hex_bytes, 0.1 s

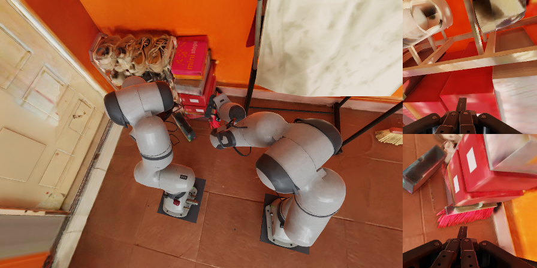R -20 965 584, -24 79 57, 37 -47 80, 0. L -293 1019 678, 52 29 80, 31 -94 14, 0. Camera 1326, -11 91 41, 99 12 0

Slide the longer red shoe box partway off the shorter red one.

81E83185B7E77F17D3FFF7FB7E380D7CC8417ECFFA
